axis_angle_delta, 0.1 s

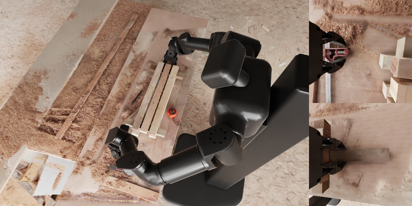R 361 -525 13, 5 5 -100, -100 1 -5, 45. L 440 202 14, 0 0 -100, -100 -8 0, 56. Camera 145 522 1329, 15 -48 -86, -95 -30 0

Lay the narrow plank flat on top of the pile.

right position: 0.0 -0.2 0.3; rotation: -0.58 -0.64 0.51 0.1; gripper: 0.0
left position: 0.0 0.0 0.6; gripper: 5.8
